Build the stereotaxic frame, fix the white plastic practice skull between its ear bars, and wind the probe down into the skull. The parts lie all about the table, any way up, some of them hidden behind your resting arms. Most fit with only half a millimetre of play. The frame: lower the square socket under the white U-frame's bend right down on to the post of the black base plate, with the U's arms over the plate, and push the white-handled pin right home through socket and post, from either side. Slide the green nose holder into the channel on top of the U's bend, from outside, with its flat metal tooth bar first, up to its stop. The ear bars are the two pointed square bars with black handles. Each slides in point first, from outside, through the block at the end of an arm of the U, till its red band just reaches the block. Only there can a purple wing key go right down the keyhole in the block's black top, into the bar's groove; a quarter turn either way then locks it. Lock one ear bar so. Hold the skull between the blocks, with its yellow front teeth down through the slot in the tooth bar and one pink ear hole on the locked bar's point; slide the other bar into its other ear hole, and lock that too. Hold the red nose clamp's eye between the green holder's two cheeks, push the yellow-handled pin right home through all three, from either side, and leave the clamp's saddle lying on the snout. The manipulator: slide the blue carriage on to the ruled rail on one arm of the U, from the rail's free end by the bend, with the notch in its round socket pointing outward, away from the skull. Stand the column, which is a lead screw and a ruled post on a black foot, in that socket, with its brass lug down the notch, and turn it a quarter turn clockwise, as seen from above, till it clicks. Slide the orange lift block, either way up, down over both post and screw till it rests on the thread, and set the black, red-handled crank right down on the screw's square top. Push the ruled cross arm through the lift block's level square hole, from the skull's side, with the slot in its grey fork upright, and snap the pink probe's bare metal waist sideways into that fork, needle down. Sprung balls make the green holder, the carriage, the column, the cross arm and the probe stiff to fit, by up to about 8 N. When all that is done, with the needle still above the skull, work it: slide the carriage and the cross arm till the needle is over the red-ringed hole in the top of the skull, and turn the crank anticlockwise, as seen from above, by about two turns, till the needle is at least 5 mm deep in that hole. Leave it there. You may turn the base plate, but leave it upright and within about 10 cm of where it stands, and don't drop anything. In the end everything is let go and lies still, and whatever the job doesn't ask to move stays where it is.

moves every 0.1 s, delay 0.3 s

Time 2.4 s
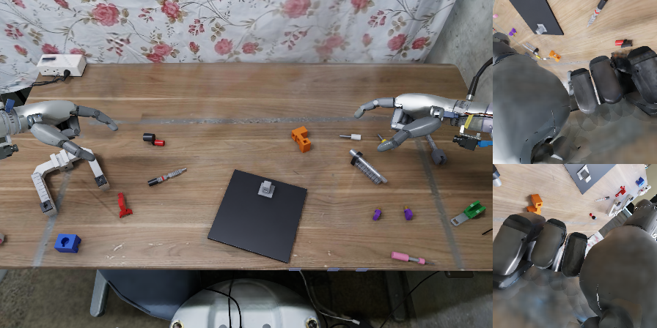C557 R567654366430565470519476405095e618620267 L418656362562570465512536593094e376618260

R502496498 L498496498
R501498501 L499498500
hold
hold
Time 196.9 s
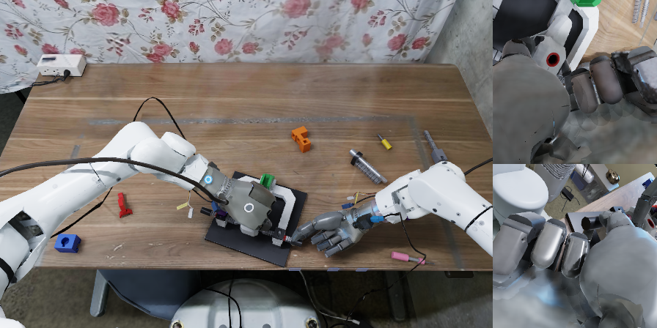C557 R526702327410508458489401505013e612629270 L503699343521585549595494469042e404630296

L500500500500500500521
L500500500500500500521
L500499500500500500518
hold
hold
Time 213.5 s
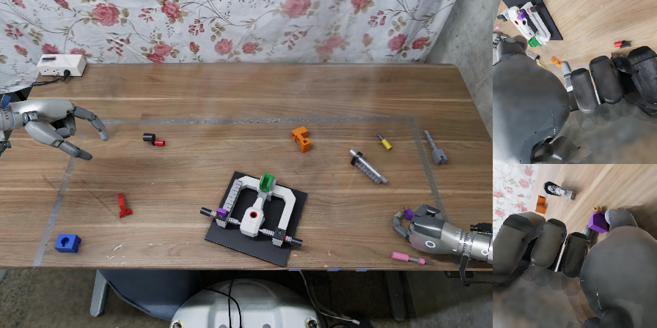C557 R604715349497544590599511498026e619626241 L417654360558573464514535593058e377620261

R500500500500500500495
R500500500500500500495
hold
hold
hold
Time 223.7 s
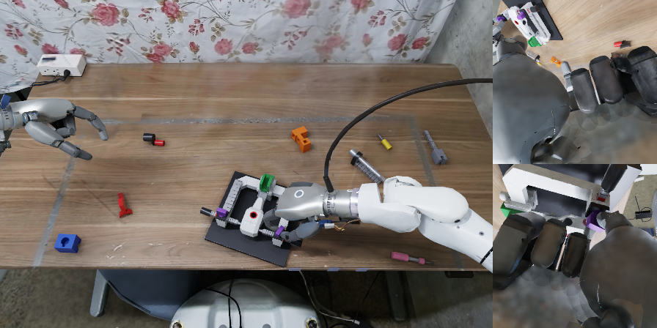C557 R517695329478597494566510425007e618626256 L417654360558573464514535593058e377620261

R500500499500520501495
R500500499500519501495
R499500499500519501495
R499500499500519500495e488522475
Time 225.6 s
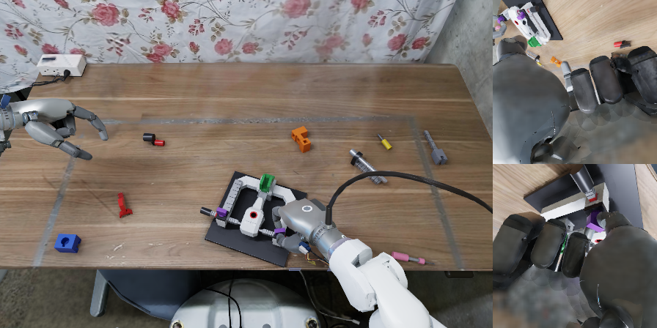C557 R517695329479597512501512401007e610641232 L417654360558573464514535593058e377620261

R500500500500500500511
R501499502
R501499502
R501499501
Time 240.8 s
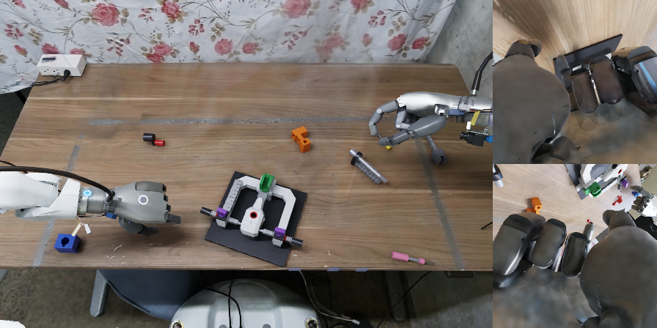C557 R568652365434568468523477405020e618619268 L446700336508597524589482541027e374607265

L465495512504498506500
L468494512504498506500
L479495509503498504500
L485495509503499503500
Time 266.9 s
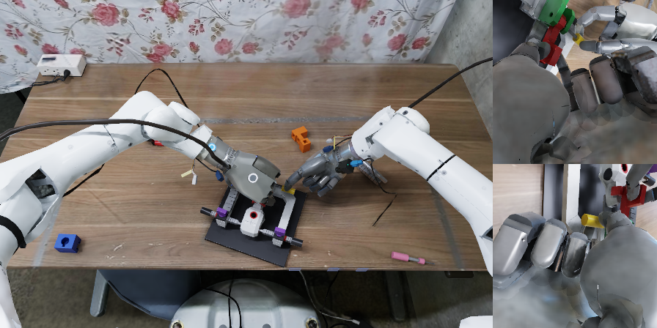C557 R523696358426543448473411464011e602627290 L507692353528587540593486467008e411619307

hold
hold
hold
hold
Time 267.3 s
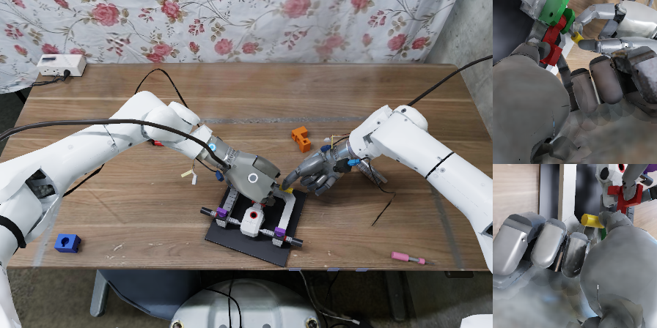C557 R522696359426543448473411464011e602627291 L507692353528587540593486467008e411619307

hold
R499501500
R498501501
R498501501
R497500501
R497500501
R496501501
R497501501
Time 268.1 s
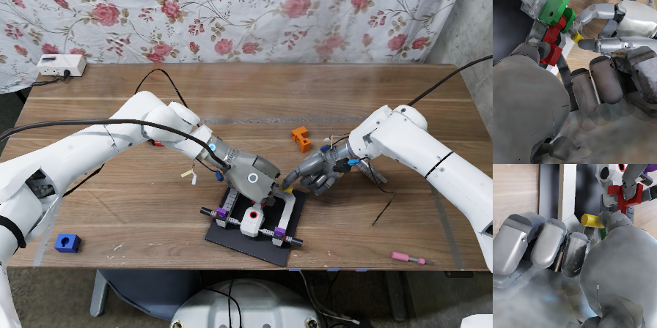C557 R522696359426543448473411464011e601626291 L507692353528587540593486467008e411619307

R497501501
R498501501
hold
Re501496502
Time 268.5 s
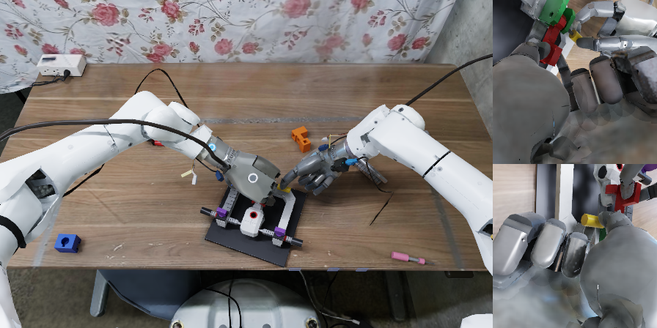C557 R521696359426543448474411464011e601627291 L507692353528587540593486467008e411619307

Re501496502
hold
hold
hold
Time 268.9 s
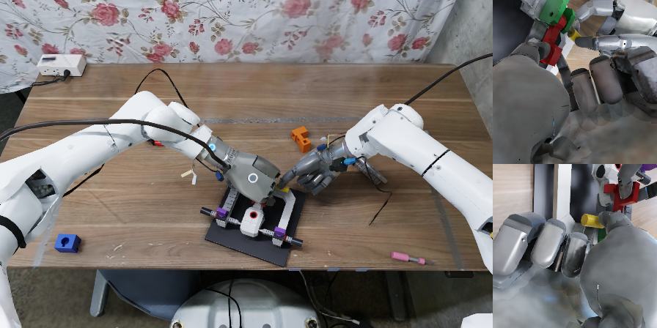C557 R520696360426543448474411464011e601626292 L507692353528587540593486467008e411619307

R497500501
R495500502
R493500503
R493500503
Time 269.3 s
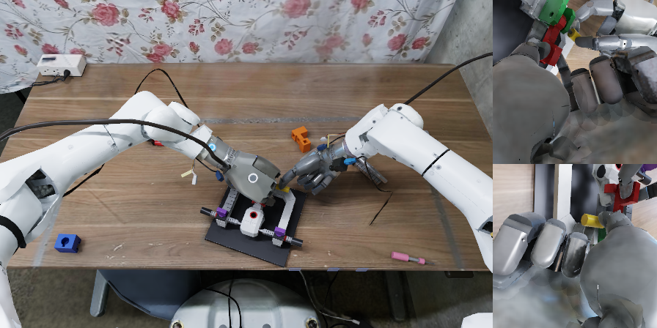C557 R520696360426543448474411464011e600626292 L507692353528587540593486467008e411619307

R494500502
R496500502
R497500501
R498500501
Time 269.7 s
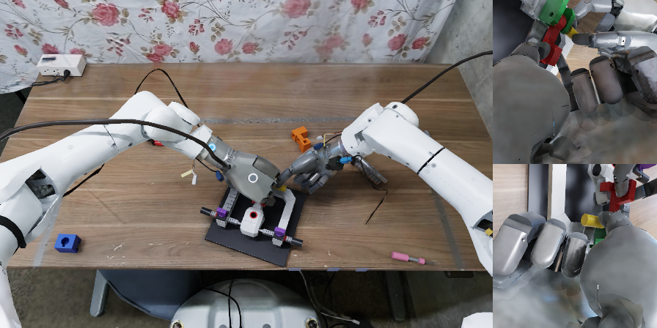C557 R518696360426543448474411464011e599626293 L507692353528587540593486467008e411619307

R498500501
R497500501
R497500501
R497500501e501495503
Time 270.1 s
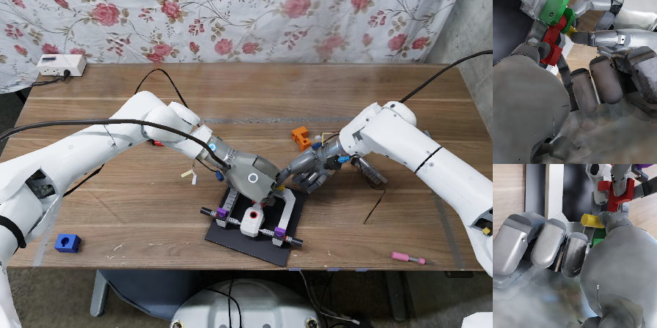C557 R517696361426543448474410464011e599626294 L507692353528587540593486467008e411619307

R498500501e501494503
R498500501
R498500501
R498500501
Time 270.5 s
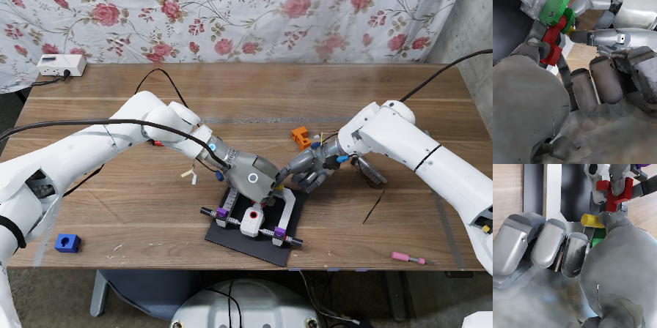C557 R517696361426543448473410465011e598626295 L507692353528587540593486467008e411619307

R498500501
R498500501
R498500501
R498500501
R498500501
R498500501
R498500501
R498500501
R498500501
R499500501
R500500501
R500500501500500500518
R500500501500500500518
R500500501500500500512
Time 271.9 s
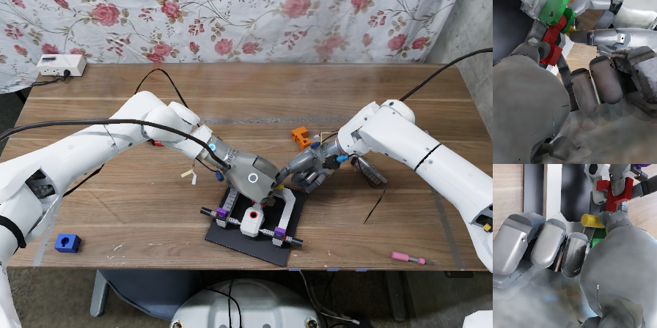C557 R517696361426543448473410464011e599625295 L507692353528587540593486467008e411619307

R500501502
R500502502
R500502502
R500502502
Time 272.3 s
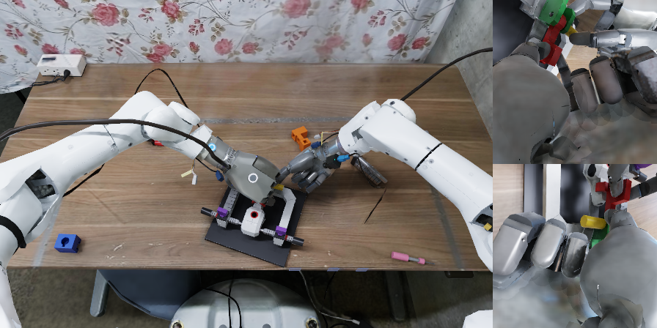C557 R517696361426542448474410465023e599625295 L507692353528587540593486467008e411619307

R504496505
R508491507
R518477514
R523465517
R516475514
R504490506
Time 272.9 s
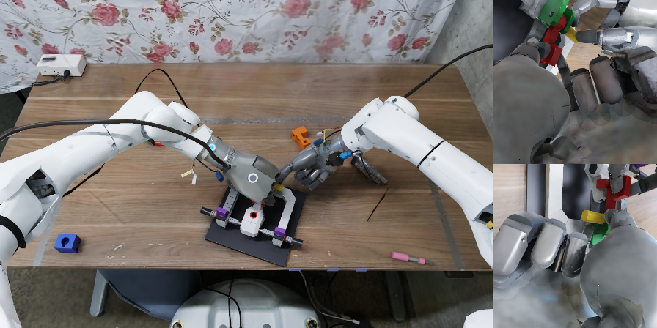C557 R520692363426542447473410465024e600622296 L507692353528587540593486467008e411619307

R498499498
R498499499
R498498499
R498498499
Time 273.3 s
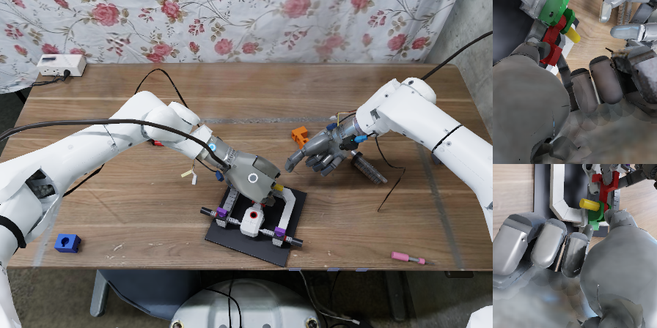C557 R525686366426543448473411465024e601618297 L507692353528587540593486467008e411619307

R498498500
hold
hold
L500501500502500499494
L500502500505500498494
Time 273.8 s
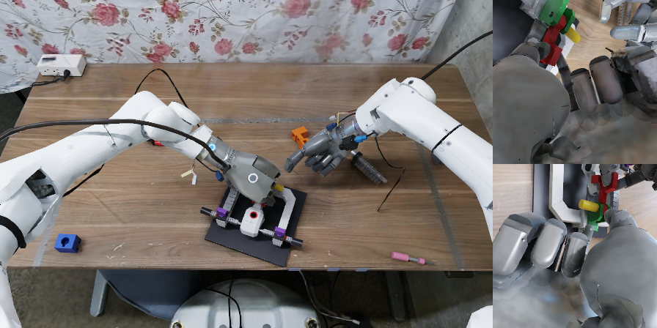C557 R525686366426543448473411464024e601618297 L507692353528587540593486467008e411619307

L500501499504500499494
L500500500
hold
hold
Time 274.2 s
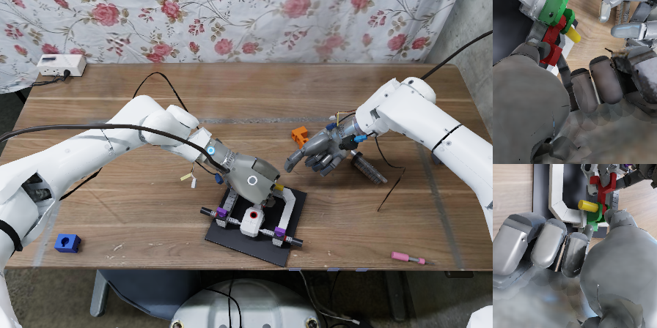C557 R524686366426543448473410464024e601618297 L508693353529585543593486466008e410620306

hold
L500500500500500499518
L500500500500500499518
L500500500500499500513
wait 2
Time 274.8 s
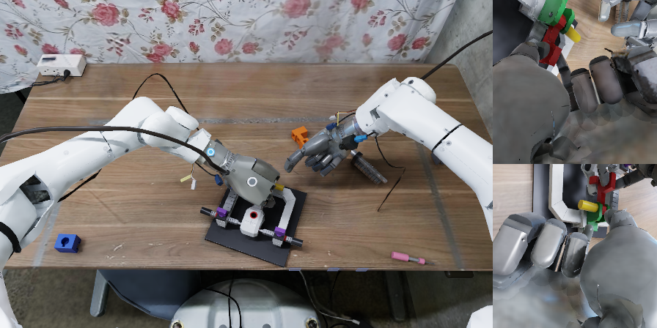C557 R525686366426543448473410465024e601618297 L508693353529585544593486466020e409620306

hold
hold
L498493498
L497486496
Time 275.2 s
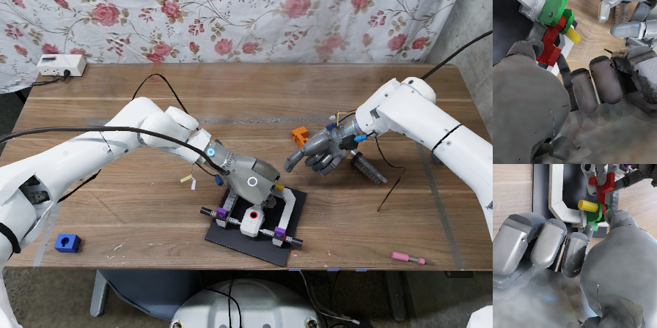C557 R524686366426543448473410465024e601618297 L508693353529585544593486467022e408619305

L495470493
L493457490
L495469495
L499488501
hold
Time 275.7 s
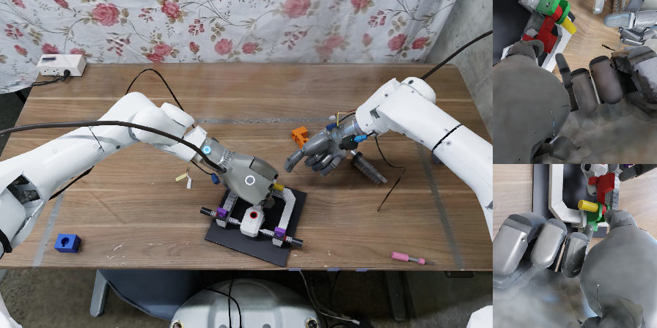C557 R524686366426543448473410465024e601618297 L505683349528586543593485467022e405618304

hold
hold
R510493499506497501500 L485502498500493501531
R520485499513494503500 L471505495500486502531
R519488499510496502500 L476505495501490501515
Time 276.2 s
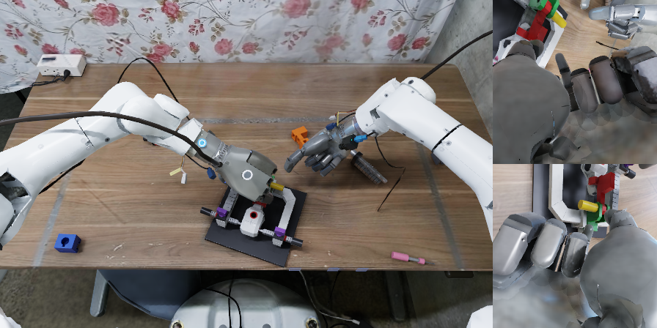C557 R524686366426543448473410465024e603618296 L505680349529585544593485467022e401616302

R517488498509495502500 L479503494501490500500
R520484498513492503500 L472502494500486500500
R520489500510496501500 L476504496500489501500
R517488498510496502500 L478503495501489501500
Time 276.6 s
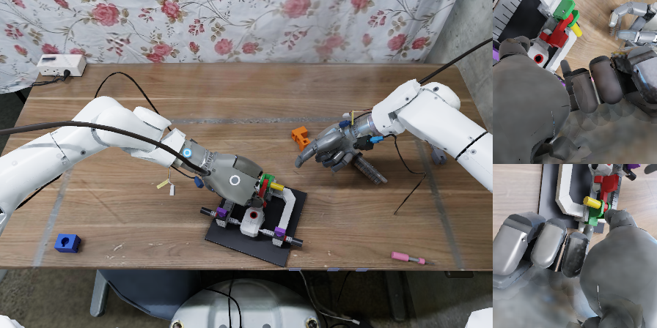C557 R530680366428547449481416450024e609615289 L496681347520585548598487483052e393617294

R520484497513493503500 L472503493501486501500
R520489500510496501500 L477505494500490501500
R518488499509495502500 L479504494500490500500
R521485497513493503500 L472504494500485500500
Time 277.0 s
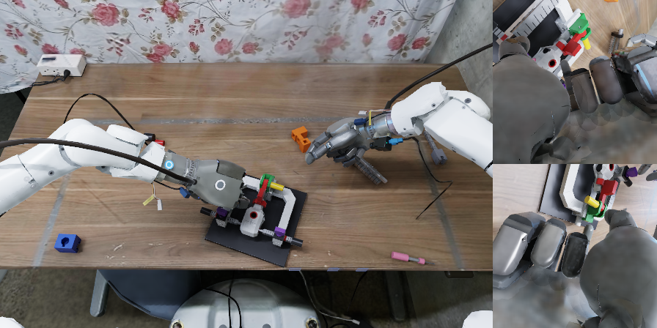C557 R539674366430553452488425435024e615612282 L484683345508586551599489502052e384616284

R520489500510496502500 L476505494500489502500
R519489499509496502500 L478504493500490501500
R522485498512493503500 L472503493501485500500
R521489501509496501500e504501488 L476505494500489501500
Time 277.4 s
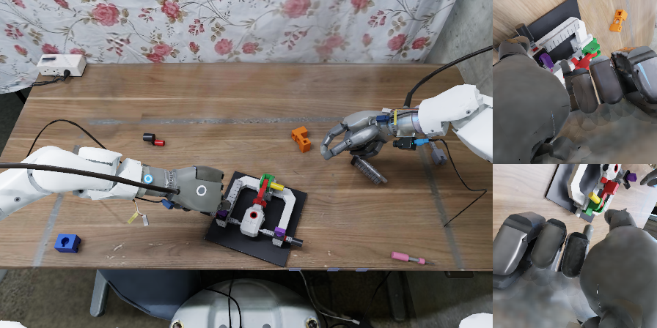C557 R546669366432558455496435424024e619608275 L474685343499586552598490518052e377611272

R520489500510496502500e502504489 L479505491499490501500
R522484499513494504500 L472504494500485501500
R521488501510497502500 L477505494500489501500
R521489501510496501500 L479503494500490501500
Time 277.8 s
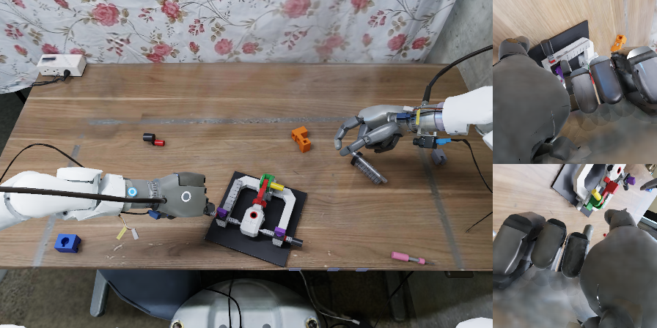C557 R552663365433561457506447415024e621607271 L465686342490585551593490535052e373607263

R523485498513493502500 L471501497501485501500
R520489500509496502500 L472501499502487502500e499505467
R521489501509497502500e498512498 L464500498502483502500e499506460
R524485499513494503500e496518500 L458500497502480501500e502525447
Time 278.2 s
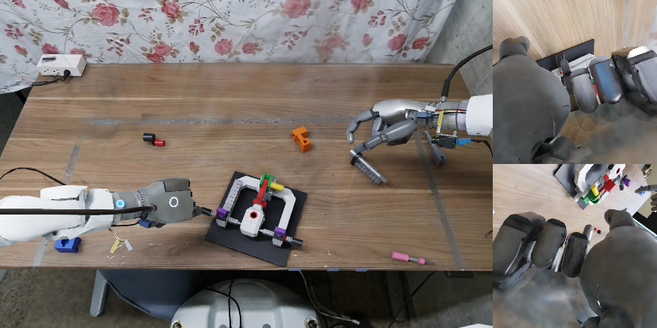C557 R560657365434565463516463408024e622608268 L456689339481586548587492548052e372606253

R520487502510497502500 L463499499501483501500e503529453
R511495503504500500500 L459500497501482502500e506530453
R502500500 L461501498501482501500
L479501496501489500500
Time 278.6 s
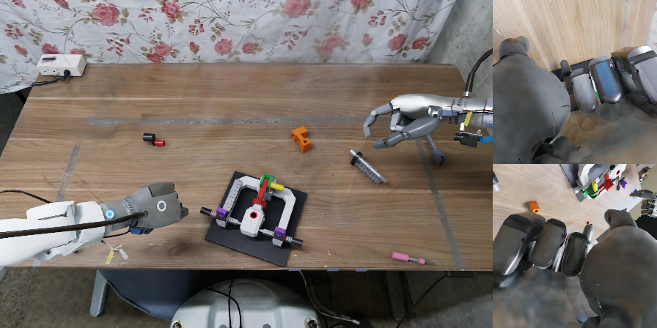C557 R568652365434568468522477405024e621611268 L446691337471585544577493563052e373611241

Re498509499 L478502497501489501500
Re497511499 L471503495500485500500
L477503495500489500500e508511478
R502500501 L477502495501489501500e508511479
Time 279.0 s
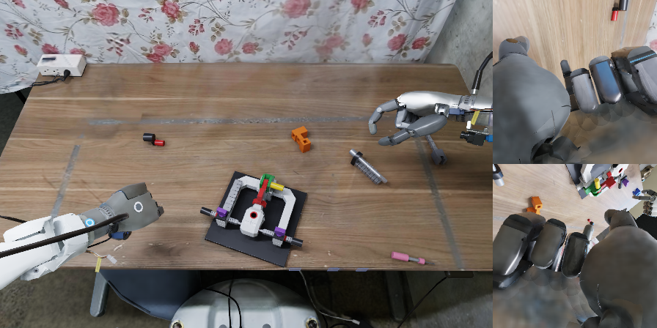C557 R568652365435568468523477405024e621612268 L434692336461584539563494577052e375619227

L471504495500485501500
L479504495500489500500
L478503496501489500500
Re497509499 L471504494500485501500
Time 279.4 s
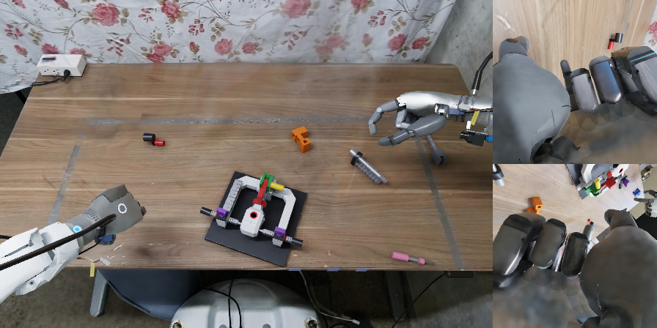C557 R569652365434568468522478405024e620614268 L422694333453583530547494588052e378623218

Re497509499 L478504495500488501500
L481503496500490500500
L478504495500489500500
L477504495500488500500
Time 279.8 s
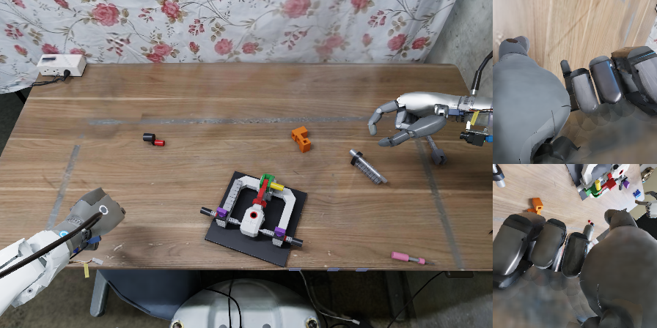C557 R568652365434568468523477405024e620615268 L412695332448582522532494595052e382626212

L486503497500493500500
L489503497500495500500
L488503497500494500500
L488503497500494500500
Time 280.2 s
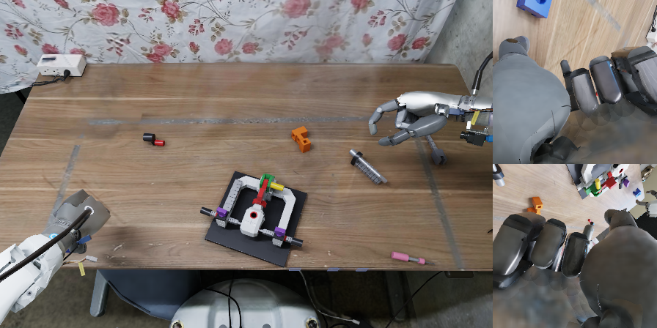C557 R569652365434568468522478405024e619616268 L405696330445582516519494598052e384628209

L491502498500495500500
Re498506499 L491502498500496501500
Re498506499 L492502498500496500500
L493502498500496500500
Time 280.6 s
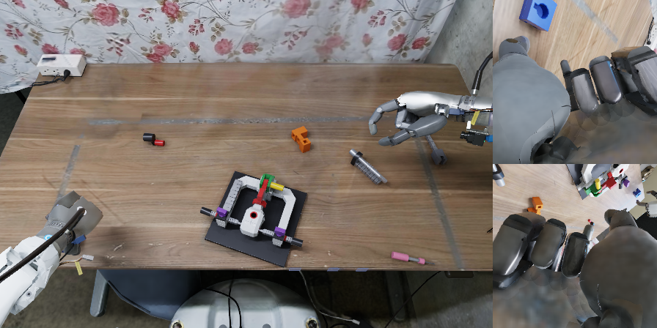C557 R569652365434568468523477405024e619617268 L401697329444582512512494599052e385628208

L492502498500496500500
L494502499500497500500
L497501500
hold
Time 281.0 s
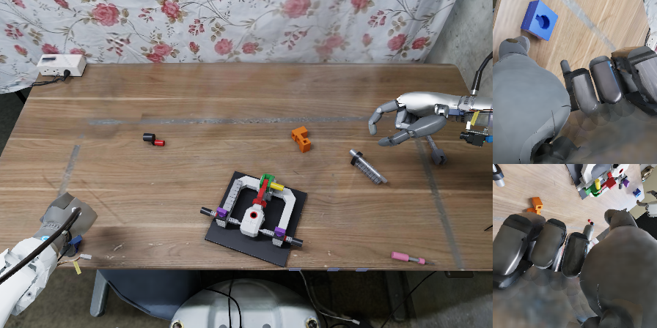C557 R568652365434568468522477405024e619618268 L398697329443582509507494600052e386629207

hold
hold
hold
hold
